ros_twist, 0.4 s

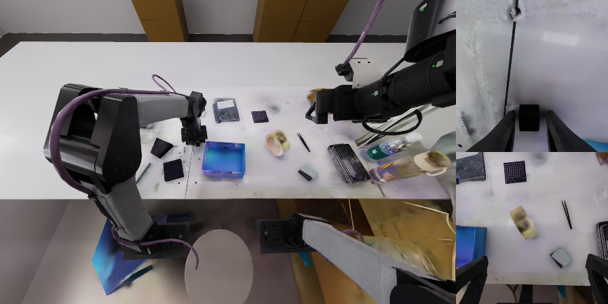R 277 -271 298, 46 0 -89, 0 -100 0, 90. L 366 116 15, 3 2 -100, 14 -99 -1, 29. Camera 53 -6 550, 44 -3 -90, -3 -100 2

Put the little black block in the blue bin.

right_twist: {linear: {x: 0.000, y: 0.000, z: 0.000}, angular: {x: 0.00, y: 0.00, z: 0.00}}
right_gripper: {position: 0.090}
left_twist: {linear: {x: 0.000, y: -0.001, z: -0.002}, angular: {x: -0.02, y: -0.01, z: 0.02}}
left_gripper: {position: 0.000}
